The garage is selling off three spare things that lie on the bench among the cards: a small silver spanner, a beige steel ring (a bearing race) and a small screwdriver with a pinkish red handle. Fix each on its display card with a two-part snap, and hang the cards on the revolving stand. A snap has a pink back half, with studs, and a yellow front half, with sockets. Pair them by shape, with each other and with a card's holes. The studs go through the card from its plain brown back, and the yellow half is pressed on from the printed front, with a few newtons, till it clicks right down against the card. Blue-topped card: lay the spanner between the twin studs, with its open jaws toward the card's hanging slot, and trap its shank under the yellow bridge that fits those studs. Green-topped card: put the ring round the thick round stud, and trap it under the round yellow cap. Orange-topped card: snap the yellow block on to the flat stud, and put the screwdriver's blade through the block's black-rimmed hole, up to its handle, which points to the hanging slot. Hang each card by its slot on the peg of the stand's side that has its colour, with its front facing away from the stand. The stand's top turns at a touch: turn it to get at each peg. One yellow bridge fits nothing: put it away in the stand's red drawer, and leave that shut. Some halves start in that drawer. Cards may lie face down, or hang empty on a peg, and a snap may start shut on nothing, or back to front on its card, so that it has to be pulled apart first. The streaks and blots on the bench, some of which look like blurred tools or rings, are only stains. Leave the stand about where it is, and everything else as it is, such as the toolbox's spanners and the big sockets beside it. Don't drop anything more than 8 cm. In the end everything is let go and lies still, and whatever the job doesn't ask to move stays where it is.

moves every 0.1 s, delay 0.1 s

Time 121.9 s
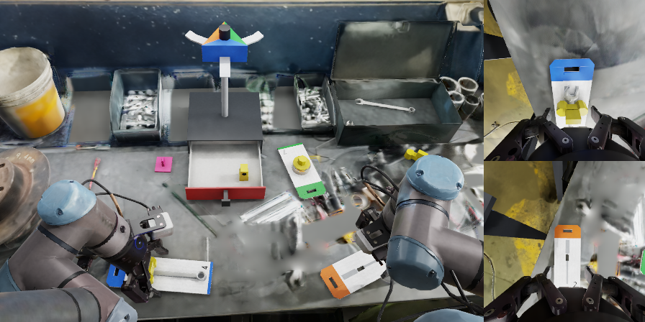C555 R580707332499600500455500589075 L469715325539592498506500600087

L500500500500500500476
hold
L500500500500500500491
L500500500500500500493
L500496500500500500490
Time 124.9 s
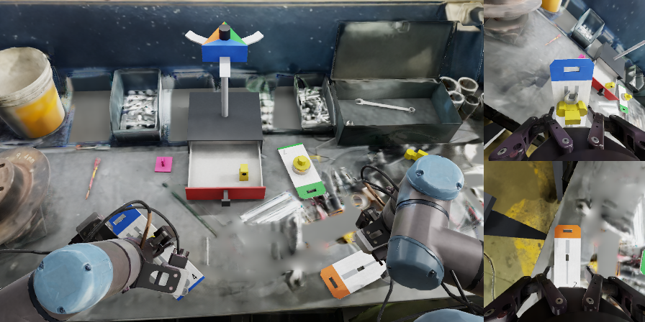C555 R580707332499600500455500589075 L468689327514587548574459553070

hold
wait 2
L501498502500501500490
L506493509502502501490
L514486519505505503490
L525477532509508505490
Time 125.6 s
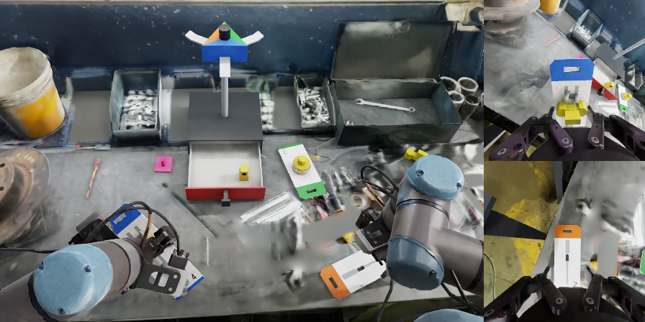C555 R580707332499600500455500589075 L468688327514586548575459551070

L534469546513511507490
L542463558516513510490
L549461570519515512490
L553462580521516515490
L554465589523516518490
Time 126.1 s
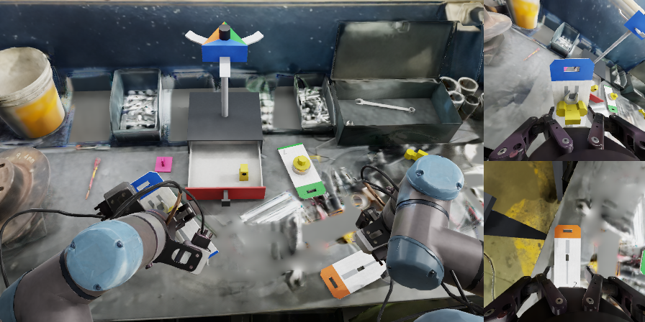C555 R580707332499600500455500589075 L478679341513580558584460537070

L553471594523515520490
L549479597523514522490
L544487597522512523490
L538495594521510524490
L531503588519508524490
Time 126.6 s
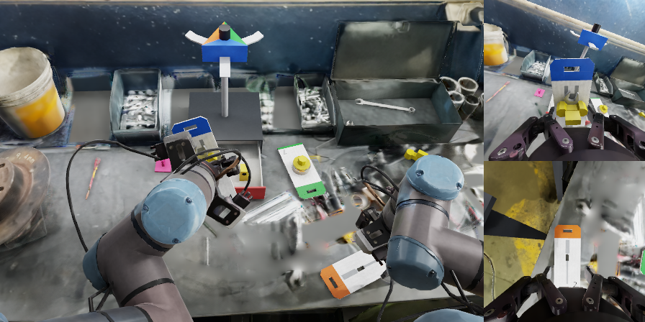C555 R580707332499600500455500589075 L493671369507568573596474514070

L523508579517507522490
L516512568514505520490
L511513555511503517490
L506511540508502512490
L503508526505501508490
